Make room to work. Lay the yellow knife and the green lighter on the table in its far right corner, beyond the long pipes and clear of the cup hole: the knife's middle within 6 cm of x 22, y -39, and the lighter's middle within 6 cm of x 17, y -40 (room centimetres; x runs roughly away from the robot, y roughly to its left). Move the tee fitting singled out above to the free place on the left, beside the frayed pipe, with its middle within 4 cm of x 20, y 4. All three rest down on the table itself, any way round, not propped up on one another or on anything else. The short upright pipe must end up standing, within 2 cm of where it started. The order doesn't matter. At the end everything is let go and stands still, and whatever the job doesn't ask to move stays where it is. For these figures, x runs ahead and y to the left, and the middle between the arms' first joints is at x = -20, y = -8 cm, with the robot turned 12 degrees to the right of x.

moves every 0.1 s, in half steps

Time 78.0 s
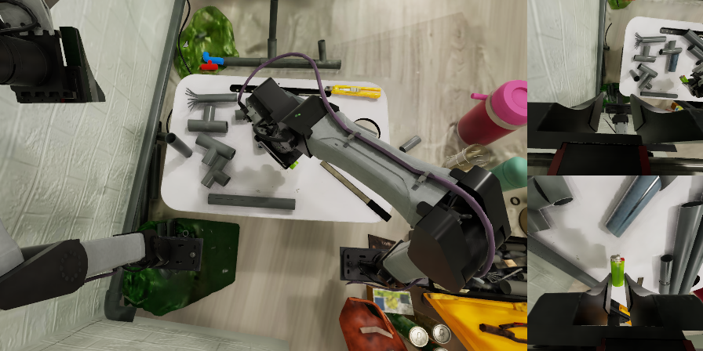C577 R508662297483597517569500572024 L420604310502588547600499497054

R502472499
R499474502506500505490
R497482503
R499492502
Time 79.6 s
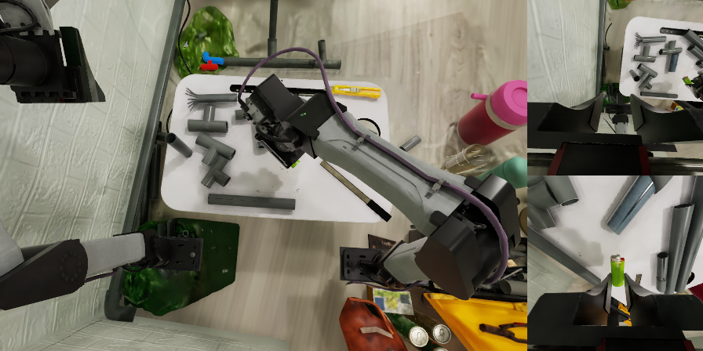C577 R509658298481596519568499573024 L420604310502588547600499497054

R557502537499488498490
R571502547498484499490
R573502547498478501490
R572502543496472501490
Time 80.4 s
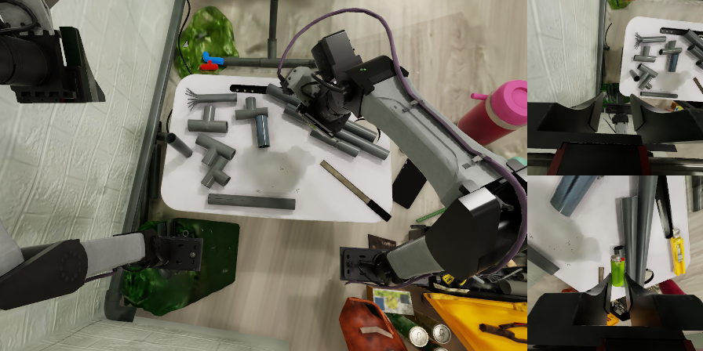C577 R531656314479596519556495583024 L420604310502588547600499497054

R568520538491462498490
R566518539491462498490
R566516539492462500490
R566516539490462501490
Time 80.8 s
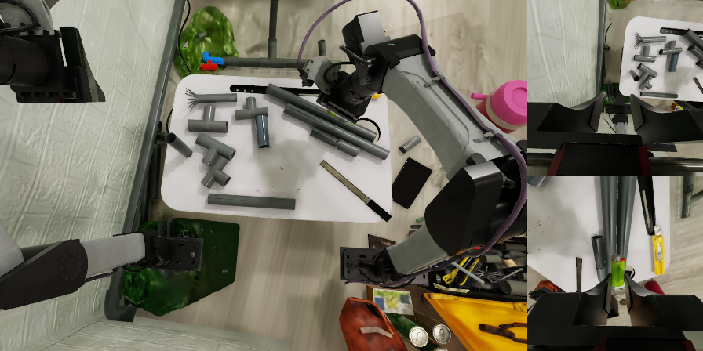C577 R544656324479596516541494591024 L420604310502588547600499497054

R567518536490464501490
R567520534490464503490
R566524530489466503490
R566526530489468503490
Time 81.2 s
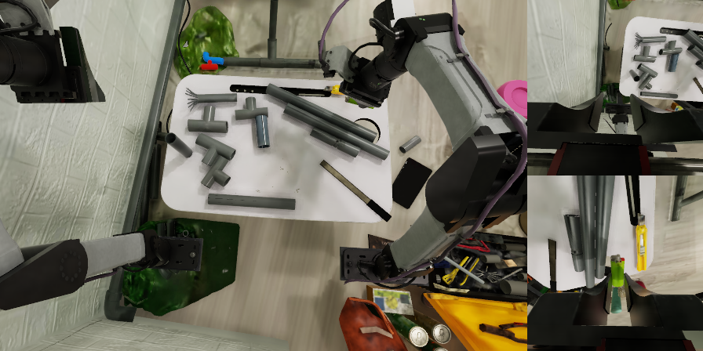C577 R557656333478597514528493596024 L420604310502588547600499497054

R561542530489470503490
R553554522487472504490
R531552507487478504490
R514558498487484506490
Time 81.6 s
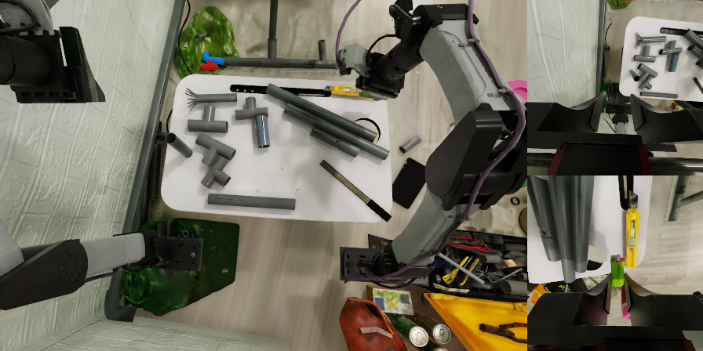C577 R566660339478597510517494598024 L420604310502588547600499497054

R502558491489488505490
R500562492490492507490
R502564491490496507490
R500566492492498507490
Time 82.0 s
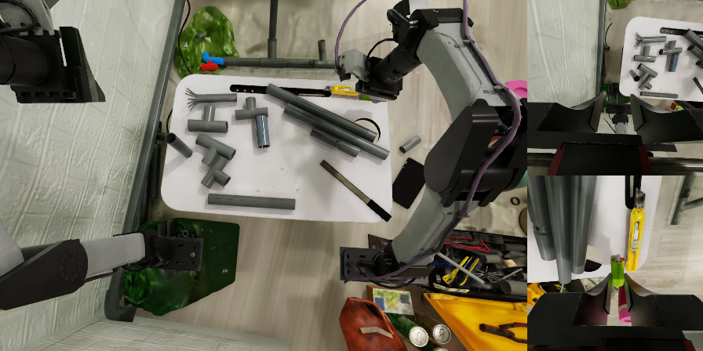C577 R566663339478597508512495599024 L420604310502588547600499497054

R500562492492500507490
R498558492494500506490
R498556494494500506490
R498556492492502507490
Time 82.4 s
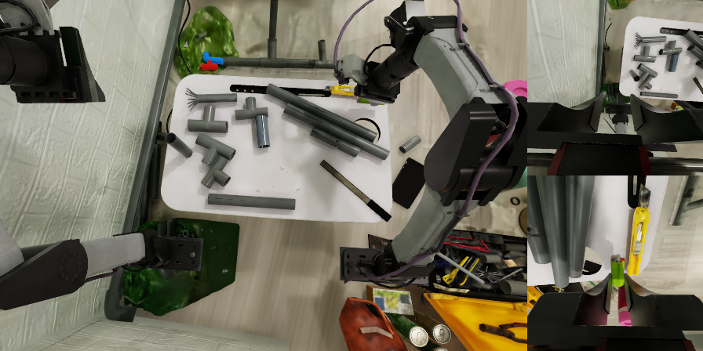C577 R566667339478597507511495599024 L420604310502588547600499497054

R498556492492502507490
R497554490492502507490
R497550489492502507490
R497544490492502507490
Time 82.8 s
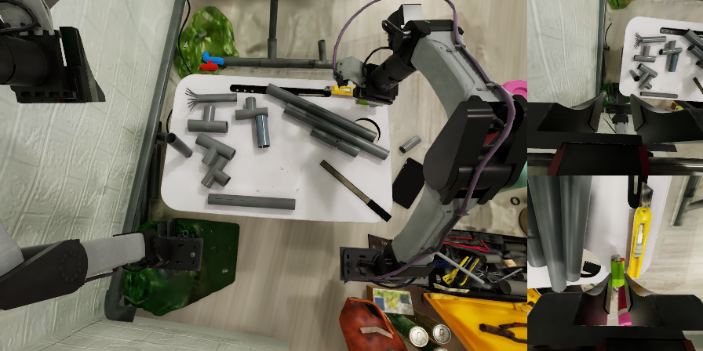C577 R566669339478597508511495599024 L420604310502588547600499497054

R497540490492502507490
R497538489492502507490
R497538489492502507490
R497538489492502507490
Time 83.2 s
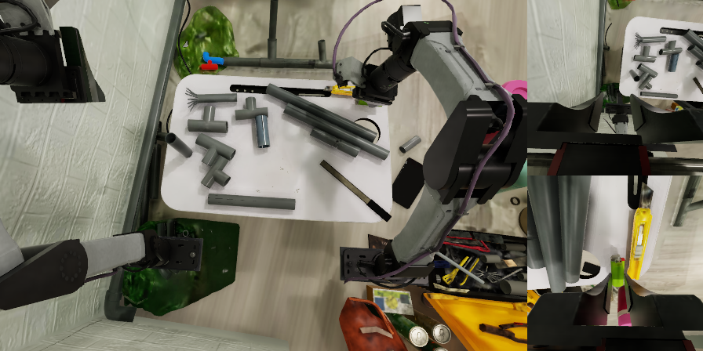C577 R566670339477597508511495599024 L420604310502588547600499497054

R498534488491502505490
R500520494495502504490
R499506498
hold
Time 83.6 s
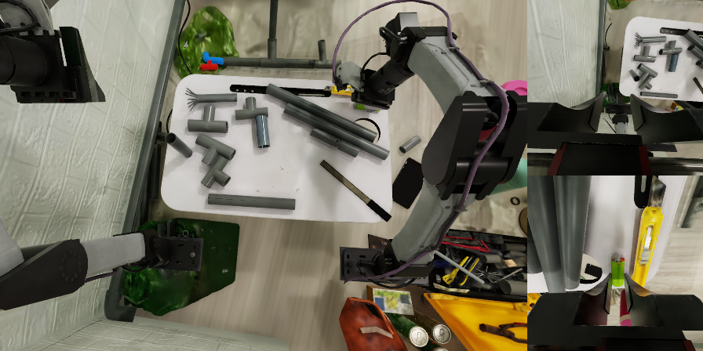C577 R566675338475597504512499599024 L420604310502588547600499497054

hold
hold
hold
R499496498500500500516
R500496500500500500516
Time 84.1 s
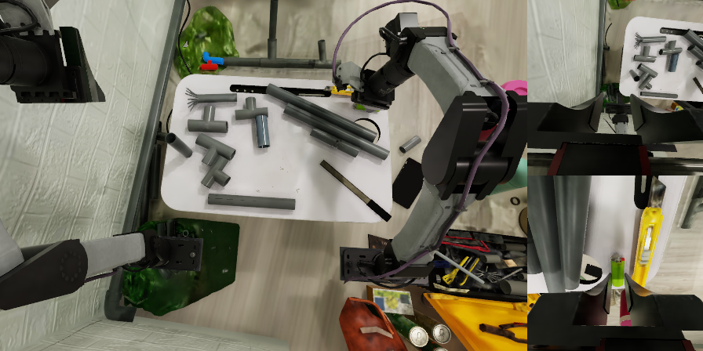C577 R566675338475597504512499599031 L420604310502588547600499497054

R500494500500500500514
R500492500
R500474500
R500456500
R500424500500502500500
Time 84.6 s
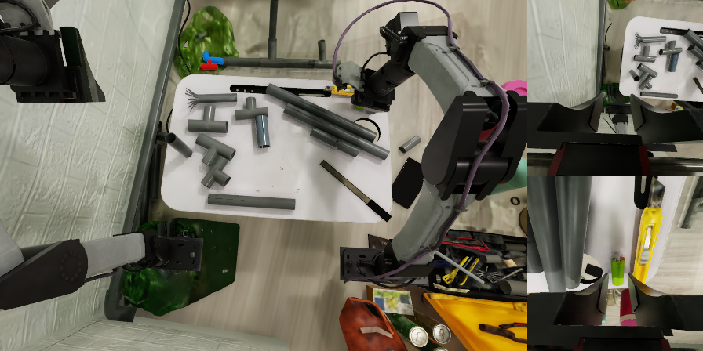C577 R566674338475597504512499599038 L420604310502588547600499497054

R500396500501504502500
R502388491500516508500
R504390478500528515500
R506398465499538519500
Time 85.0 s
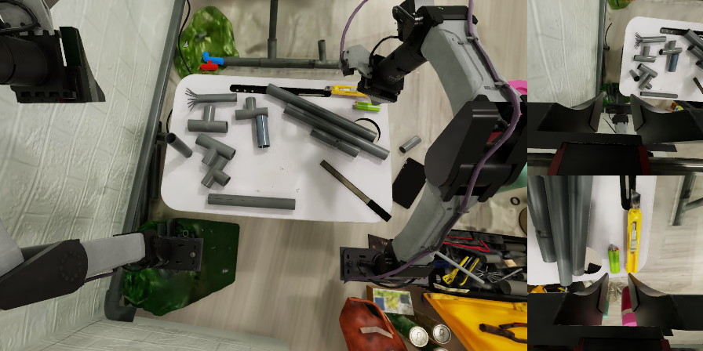C577 R567663339471596507519499598038 L420604310502588547600499497054

R506396465504542520500
R504400463508542520500
R502408458506542521500
R501426456505536517500
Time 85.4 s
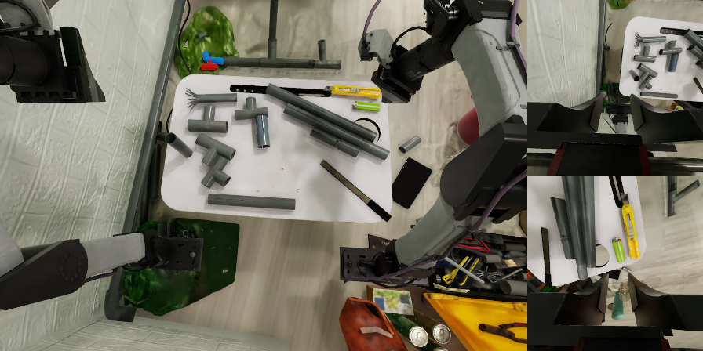C577 R569651334465592516538498592038 L420604310502588547600499497054

R502438464505530515500
R499456475503520510500
R497466489504512507500
R494474494505508503500
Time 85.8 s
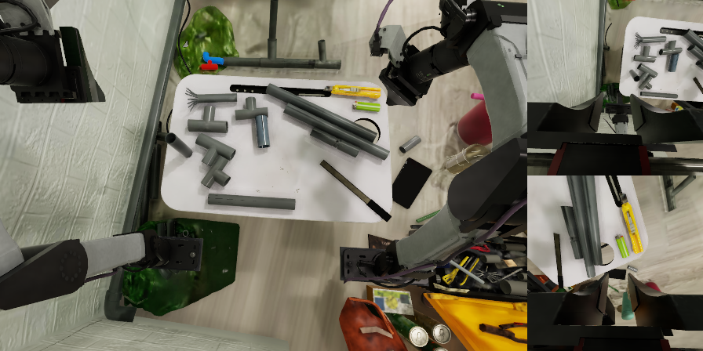C577 R570648331463591519546500589038 L420604310502588547600499497054

R494474494505504503500
R497472497507504502500
R498470499509504502500
R498472501506502500500
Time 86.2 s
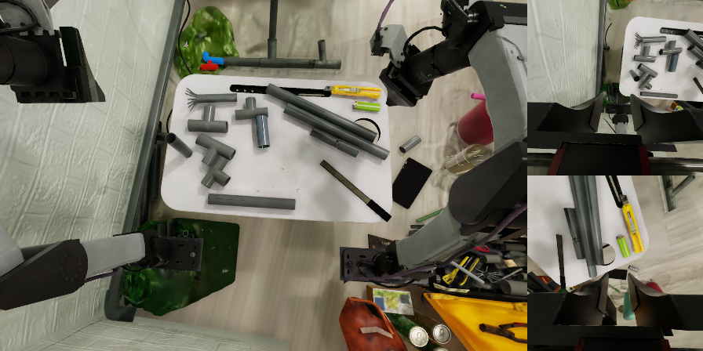C577 R569646330463590521548500588038 L420604310502588547600499497054

R498482501
R500494500
hold
hold
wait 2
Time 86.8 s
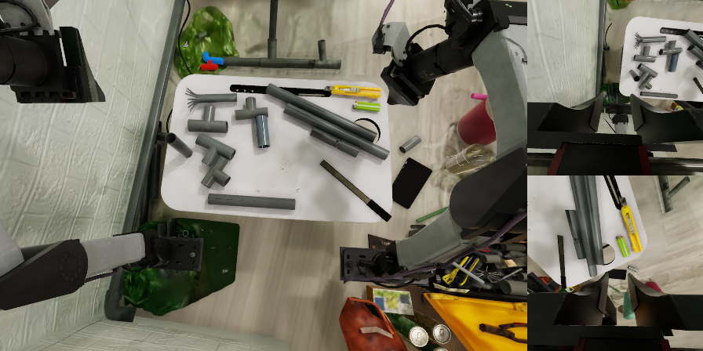C577 R569645330463590522548499588038 L420604310502588547600499497054

hold
hold
hold
R499504498
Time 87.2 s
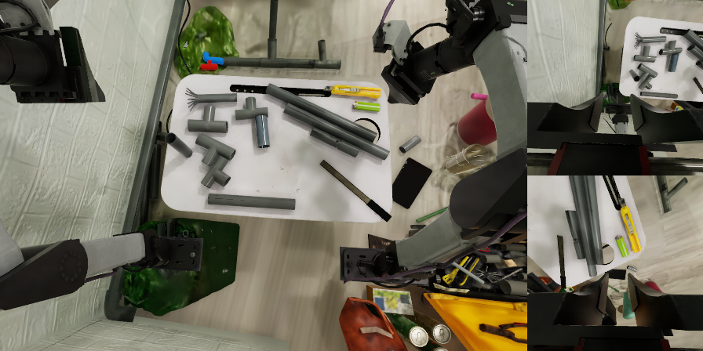C577 R569644331463590522548498588038 L420604310502588547600499497054

R499504498
R500504500
R500504500
R500504500
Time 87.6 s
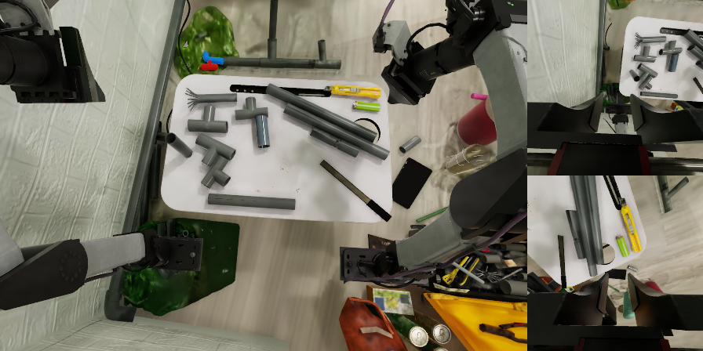C577 R569644330463590522548498588038 L420604310502588547600499497054

done
